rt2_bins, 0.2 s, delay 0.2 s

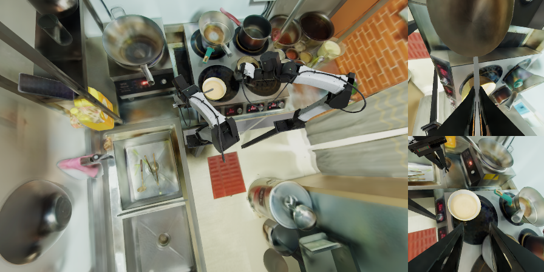R 264 76 577, 43 64 -64, 90 -26 35, 45. L 237 328 467, 44 -25 -86, 90 16 41, 8. Camera -185 423 1288, 21 -13 -97, -19 -98 9

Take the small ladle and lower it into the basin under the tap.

0 134 120 125 130 131 117 137 122 137 122 129 132 138 255
